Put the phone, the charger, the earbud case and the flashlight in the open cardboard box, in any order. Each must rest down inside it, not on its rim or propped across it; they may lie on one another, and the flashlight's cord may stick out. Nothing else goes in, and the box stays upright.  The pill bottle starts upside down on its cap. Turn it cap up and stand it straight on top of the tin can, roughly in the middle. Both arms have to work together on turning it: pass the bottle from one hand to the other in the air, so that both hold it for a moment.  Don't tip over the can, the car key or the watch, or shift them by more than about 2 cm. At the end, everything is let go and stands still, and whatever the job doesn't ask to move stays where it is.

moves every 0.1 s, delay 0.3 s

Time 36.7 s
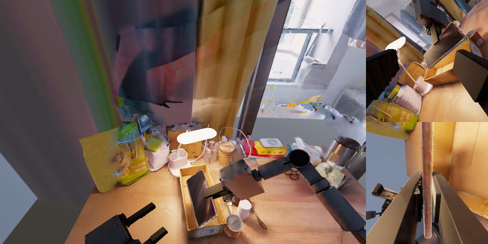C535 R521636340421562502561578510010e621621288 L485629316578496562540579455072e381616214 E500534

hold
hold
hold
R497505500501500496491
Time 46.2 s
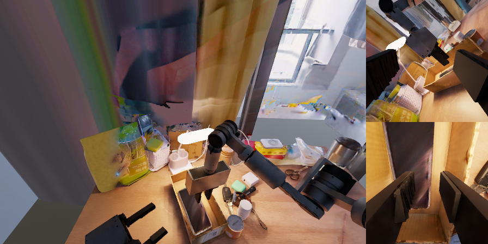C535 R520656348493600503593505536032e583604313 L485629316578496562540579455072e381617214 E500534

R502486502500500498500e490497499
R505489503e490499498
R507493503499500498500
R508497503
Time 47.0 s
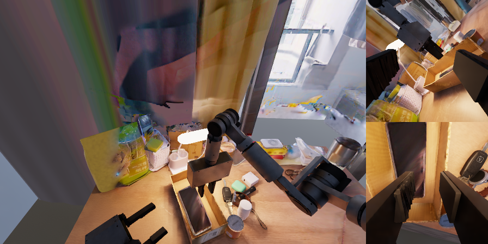C535 R524648350498600502593501536032e579602313 L485629316578496562540579455072e381617214 E500534

R502500501
R502501500
R503501501499500499500
R504501501
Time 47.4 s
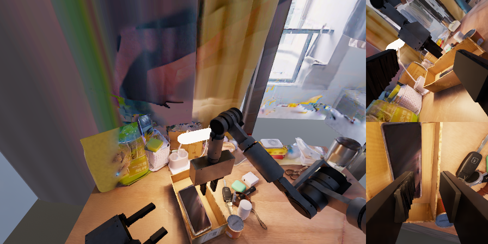C535 R525648351498600502593501536032e578602313 L485629316578496562540579455072e381617214 E500534

R504500501e496503496
R504500502e495503495
R503501501
R503501501
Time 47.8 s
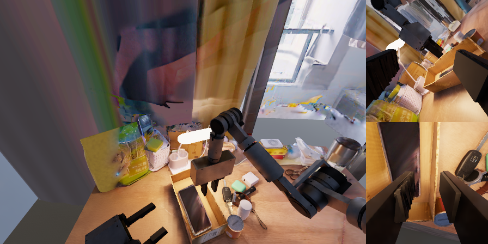C535 R527648352499600501593500536032e578602312 L485629316578496562540579455072e381617214 E500534

R503501501499500499500
R502501501
hold
hold
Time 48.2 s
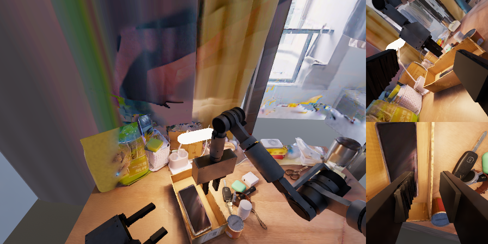C535 R528648351500600500593500536032e578603312 L485629316578496562540579455072e381617214 E500534

hold
R501505500500500501500
R502508501
R503508500499500501500
R502508500
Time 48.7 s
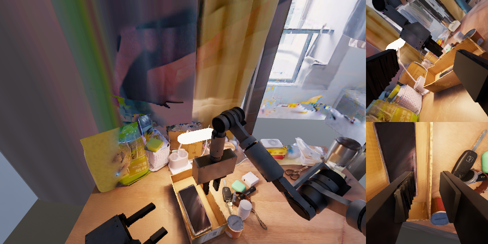C535 R528648352500600500593500536032e578603312 L485629316578496562540579455072e381617214 E500534

R502508500499500501500
R502507500
R502506500e497506493
R501506500500500501500e496506492
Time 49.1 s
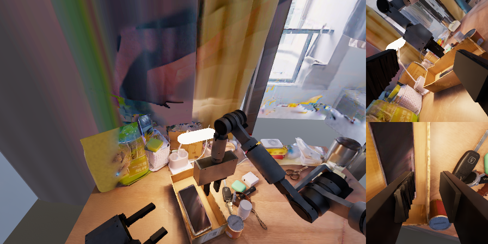C535 R529651352498600499593502536032e579605311 L485629316578496562540579455072e381617214 E500534

R499506499
R500505500
R500505500
R500505499
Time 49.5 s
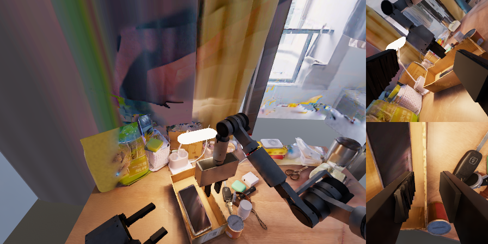C535 R530653352497600499593503536032e579606309 L485629316578496562540579455072e381617214 E500534

R500504499
R500504500
R500505500
R500505499
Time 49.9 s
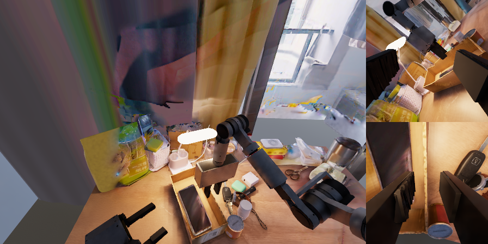C535 R530655352497600499593503536032e579607308 L485629316578496562540579455072e381617214 E500534

R500505500
R500505500e496503495
R500505499e495503494
R499503499
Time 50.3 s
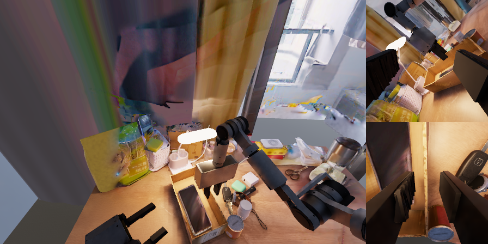C535 R529657353497600499593504536032e579607308 L485629316578496562540579455072e381617214 E500534

hold
hold
hold
R501501499500500500494
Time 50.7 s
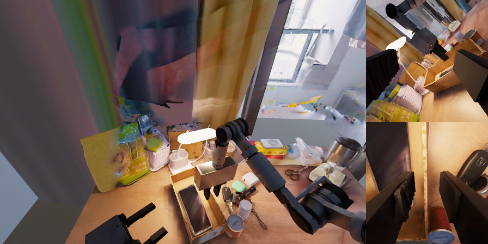C535 R530658352497600499593503536032e578608306 L485629316578496562540579455072e381617214 E500534

R500501500500500500494
R500501500499500500487
R500501500499500500487
R500501500500500500489
R500501499500500500490
R500500499500500500493
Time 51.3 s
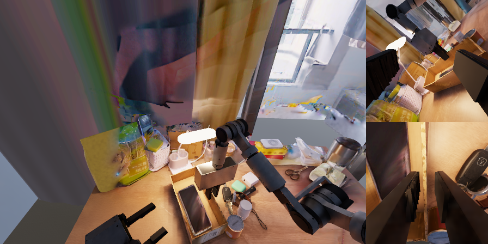C535 R530658352497600498593503536016e578608306 L485629316578496562540579455072e381617214 E500534

R500500500500500500495
R500501500500500500495
R500501500500500500495
R502501500500502500504
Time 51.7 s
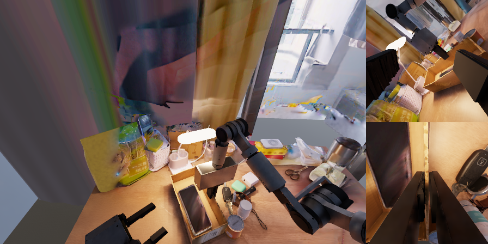C535 R529658352497600499593503536005e578608306 L485629316578496562540579455072e381617214 E500534

R504501500500504500500
R504501500500504500500
R504501499499505500500
R504500500500505500500
R504500500500505500500
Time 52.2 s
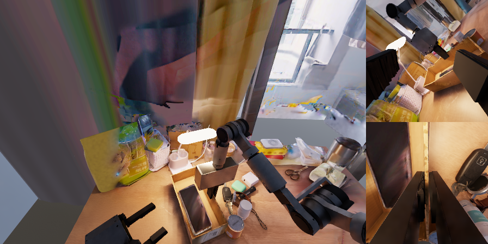C535 R530658352497600499594503534005e578608306 L485629316578496562540579455072e381617214 E500534

R504501500500505500500
R504501500500505500500
R504501500500505500500
R504501500500505500500
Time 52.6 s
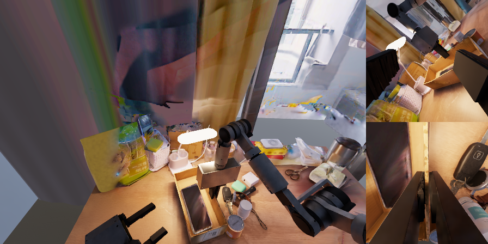C535 R532658352497600499596504527006e579609305 L485629316578496562540579455072e381617214 E500534

R504501500500505500500
R504501500500505500500
R503501500500503500500
hold
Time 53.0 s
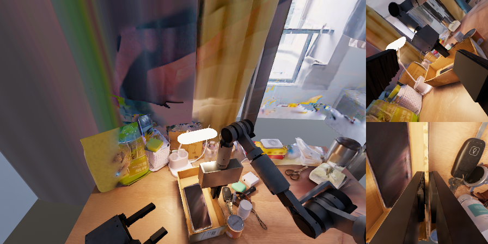C535 R533658352496600500598504520006e580610305 L485629316578496562540579455072e381617214 E500534

hold
hold
R500501500499500500526
R500501500499500500526
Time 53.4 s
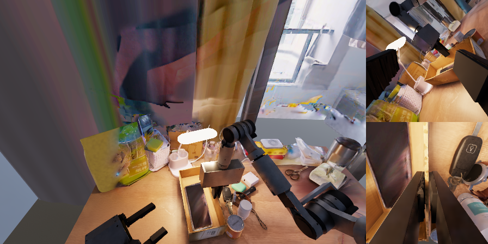C535 R534658352496600500598504518006e580610304 L485629316578496562540579455072e381617214 E500534

R500500500500500500508
hold
hold
hold
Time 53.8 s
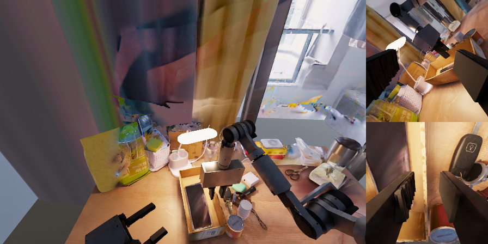C535 R534658352497600499598503517032e580610305 L485629316578496562540579455072e381617214 E500534

R500495500
R500489500
R500487500
R500487500
R500487501
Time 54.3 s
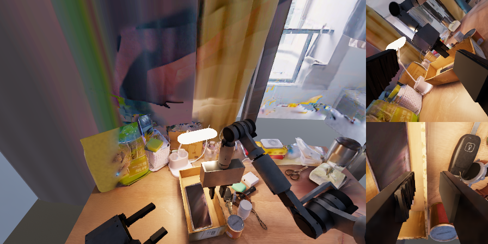C535 R535656352497600499598503517032e580610305 L485629316578496562540579455072e381617214 E500534

R500486501
R502486501
R503487501
R502493501
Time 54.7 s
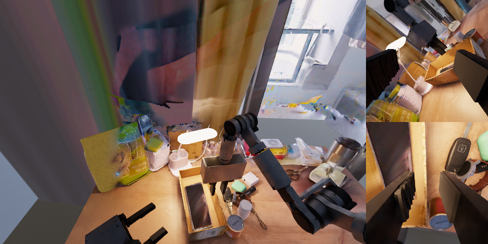C535 R535650352497600499598503517032e579608307 L485629316578496562540579455072e381617214 E500534

hold
hold
hold
R500502504501505502500e501503497
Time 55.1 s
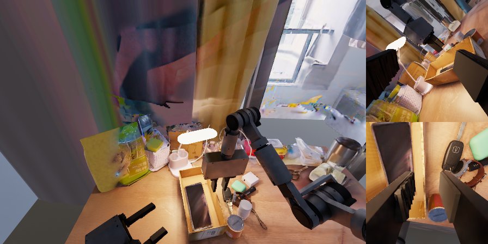C535 R536647352497600499598503517032e579607308 L485629316578496562540579455072e381617214 E500534

R503504515504516506500e502509491
R512508529507530509500e503515483
R528512539509543511500e505519477
R549515544510551512500e507521472
R569519539509553510500e507521471
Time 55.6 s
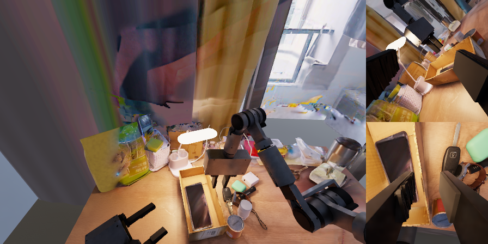C535 R538648360490599508599511493032e581610304 L485629316578496562540579455072e381617214 E500534

R581522528506550507500e507517473
R576520515505540504500e506513479
R552514505503525501500e504508486
R520507500500509500500e502503495
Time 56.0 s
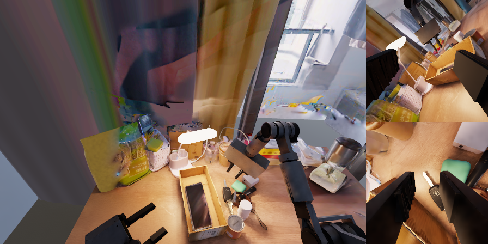C535 R565654378490595531564530429031e583617295 L485629316578496562540579455072e381617214 E500534

R503502500
hold
hold
hold
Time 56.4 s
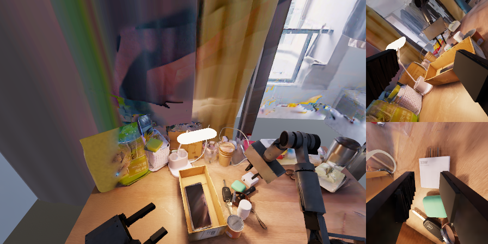C535 R578657379497594535547532418031e584619290 L485629316578496562540579455072e381617214 E500534

R501504499496500493537
R502507499493500486537
R500507501492499484512
R501508501492499484500
R501504501495499490500e502493514
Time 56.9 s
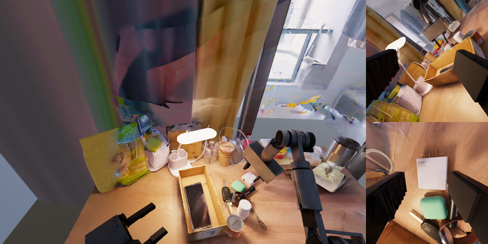C535 R578659378506595530550523416069e583618293 L485629316578496562540579455072e381617214 E500534

R501504501497499494500e506496510
R504507501497500494500
R501507501497500494500
R501506501497499495500
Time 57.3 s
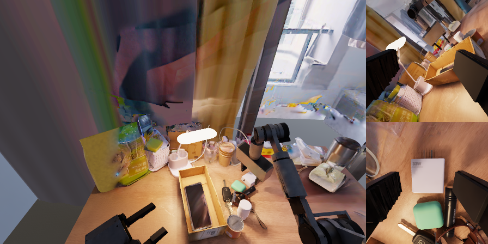C535 R579662379522595522553507416068e581614299 L485629316578496562540579455072e381617214 E500534

R501505501
R501505501
R501505501
R502505500
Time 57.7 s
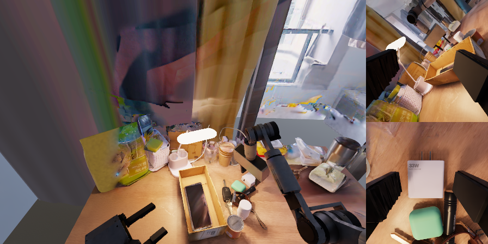C535 R579664379528594518554501416068e581612301 L485629316578496562540579455072e381617214 E500534

R502505500
R501505500e507501502
R501505500e507501502
R503505501
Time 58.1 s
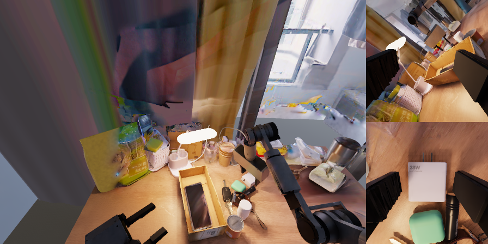C535 R579665379528594519554501416068e582612301 L485629316578496562540579455072e381617214 E500534

R502505501
R501505500
R501505500
R502505500
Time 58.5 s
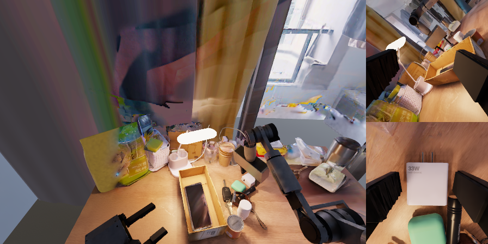C535 R580667380528594519554501416068e583613302 L485629316578496562540579455072e382617214 E500534

R502504500
R501502500
hold
hold
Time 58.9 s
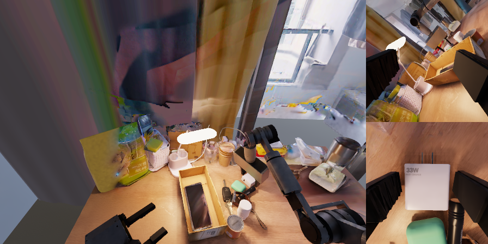C535 R581669380528594519554501416068e584613302 L485629316578496562540579455072e382617214 E500534

hold
R500501500500500499460
R500501500500500499460
R500501500500500500460
R500501499500500500460
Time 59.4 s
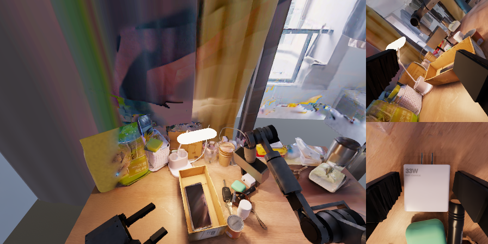C535 R581669380528594519554500416060e584613301 L485629316578496562540579455072e382617214 E500534

R500501499500500500460
R500496502
R500491505
R500488504
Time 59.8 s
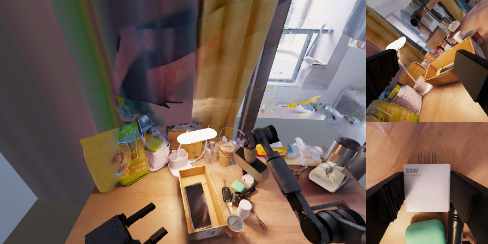C535 R581669380528594519554500416051e584613302 L485629316578496562540579455072e382617214 E500534

R500487501
R499487500
R499487500500498500490
R499487500500495500490
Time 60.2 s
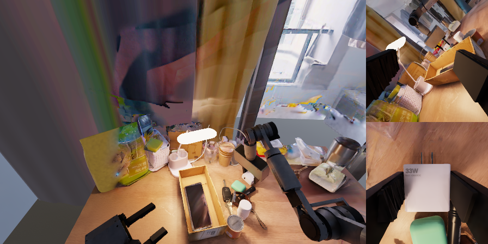C535 R581665381528594519554500416051e584612303 L485629316578496562540579455072e381617214 E500534

R499487500500493500490
R498487500500490500490
R498487500500487500490
R498488499500485500490
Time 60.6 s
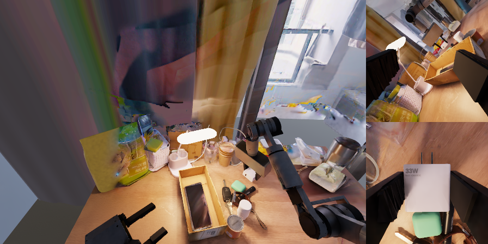C535 R580658381527594520559500419051e584611304 L485629316578496562540579455072e382617214 E500534

R498488498501485500490
R498488498501485500490
R498488499500485500490
R498487499500485500490
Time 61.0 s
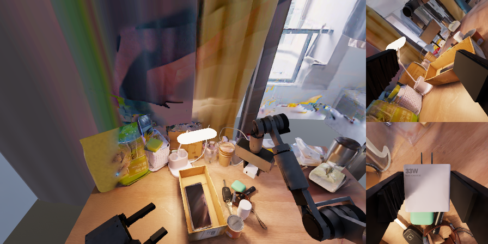C535 R579653381522594526575501434051e587613303 L485629316578496562540579455072e382617214 E500534

R497487499500485500490
R499493499500492500490
hold
hold
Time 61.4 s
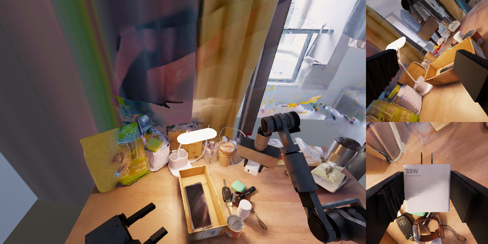C535 R578647380515594530588501453051e590614303 L485629316578496562540579455072e381617214 E500534

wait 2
R485501496500496500490e495501498
R447500483500486500490e483502494
R406497464499474500490e470503489
R383494446499466501490e463502485
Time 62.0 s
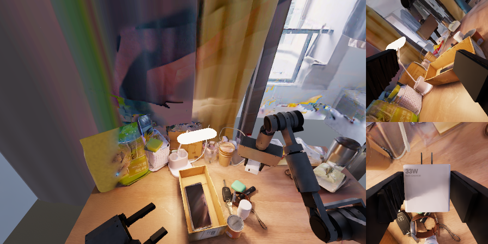C535 R576646380515594531590501456051e588614302 L485629316578496562540579455072e381617214 E500534

R386492435500464501490e463501483
R409491436501469500490e470501484
R443493455501480499490e480500490
R478497482501492500490e492500496
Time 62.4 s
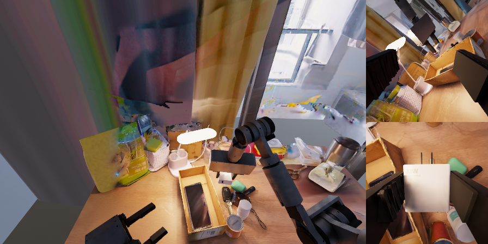C535 R533644359499594533600501500051e578614298 L485629316578496562540579455072e381617214 E500534

R496500497
hold
hold
hold
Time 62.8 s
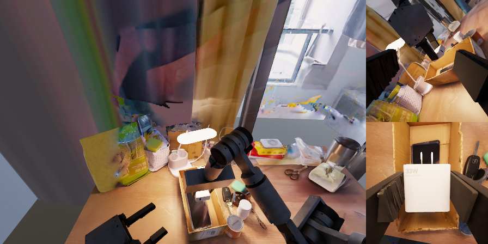C535 R518643347493594534598501518051e572614294 L485629316578496562540579455072e381617214 E500534

R500506500
R500512500
R500514499
R500514499e509503503
R500514499e510502505
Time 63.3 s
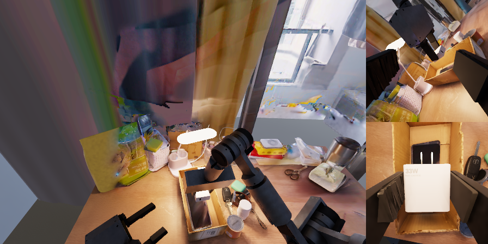C535 R518644347493594534598501518051e572615294 L485629316578496562540579455072e381617214 E500534

R501513500
R501513500
R501514500
R500509499
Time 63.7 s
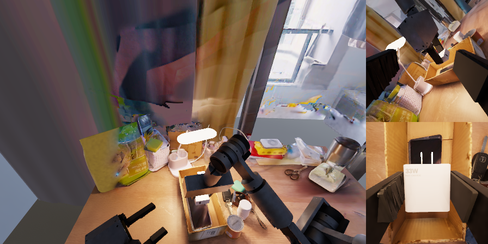C535 R518650347493594534598501518051e576617293 L485629316578496562540579455072e381617214 E500534

R500508499e506500505
R500509500e507500505
R501509501
R500508500
